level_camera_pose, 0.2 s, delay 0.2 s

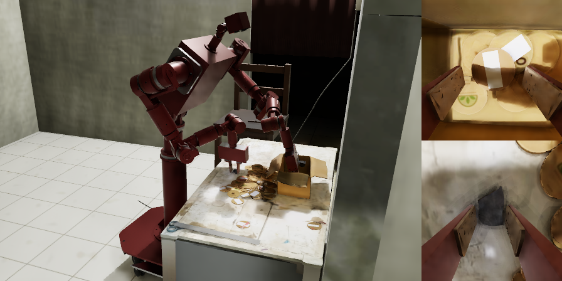R 119 823 1831, 9 98 19, 90 0 -44, 31. L 402 805 1698, 30 95 -7, -22 0 -98, 64. Base. Head 0 70. Camera 841, 0 34 94, 100 0 0
R530706708509598519590500456031 L601701675530595493478500402064 B500500500 E500500

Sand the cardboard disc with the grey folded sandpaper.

R530706708509598519590500456044 L600701675529595493478500402068
